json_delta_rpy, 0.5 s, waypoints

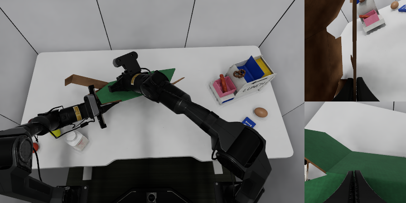R 379 106 258, 50 55 -67, 54 -80 -26, 0. L 331 133 178, 43 -87 -26, -83 -26 -48, 2. Camera 1 -1 880, 42 -1 -91, -1 -100 0

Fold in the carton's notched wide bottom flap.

{"right": {"position": {"x": -8.5, "y": -34.2, "z": 69.0}, "rotation": {"roll": 0.3, "pitch": 1.6, "yaw": 0.4}}, "left": {"position": {"x": 0.5, "y": -0.2, "z": 3.4}, "rotation": {"roll": -1.1, "pitch": 0.2, "yaw": 0.0}, "grip": 0.00}}
